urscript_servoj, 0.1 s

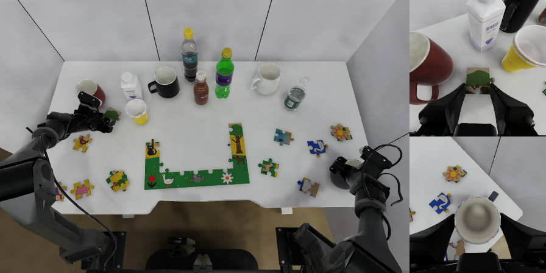R joints -41 67 -26 -2 19 2, 203 -480 75, 41 -36 -84, -65 -76 1, 88. L joints 16 105 -60 -53 31 87, 422 337 40, 51 -28 -81, -48 -88 0, 49. Camera 0 -8 850, 39 -1 -92, -1 -100 0
servoj([-0.7125, 1.1765, -0.4546, -0.0263, 0.3363, 0.0353]) # right
rq_move(31) # right
servoj([0.2833, 1.8321, -1.0460, -0.9179, 0.5399, 1.5216]) # left
rq_move(131) # left

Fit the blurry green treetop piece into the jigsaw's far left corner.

servoj([-0.7078, 1.1242, -0.5188, 0.0105, 0.4266, -0.0172]) # right
rq_move(64) # right
servoj([0.2417, 1.8032, -0.9892, -0.9452, 0.4973, 1.5201]) # left
rq_move(144) # left
